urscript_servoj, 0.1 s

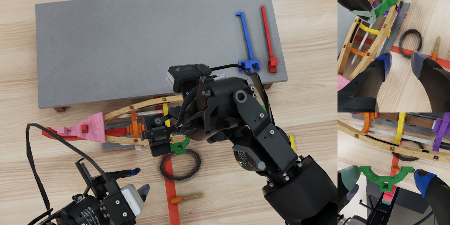R joints 28 9 -33 92 34 -29 -89, 262 -17 153, -1 29 -96, 15 -95 -28, 73. L joints 0 -55 54 107 -10 -4 -2, 202 53 139, 46 -71 -53, -89 -38 -27, 25. Camera 130 14 824, 26 -3 -97, -12 -99 0
servoj([0.4851, 0.1646, -0.5787, 1.6003, 0.5911, -0.5070, -1.5575]) # right
rq_move(67) # right
servoj([-0.0065, -0.9663, 0.9364, 1.8634, -0.1676, -0.0672, -0.0432]) # left
rq_move(191) # left

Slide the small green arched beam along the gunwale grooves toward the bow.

servoj([0.6899, 0.0582, -0.6567, 1.3091, 0.6577, -0.5016, -1.5339]) # right
rq_move(96) # right
servoj([-0.0246, -0.9507, 0.9449, 1.9258, -0.0694, -0.0159, 0.0757]) # left
rq_move(192) # left
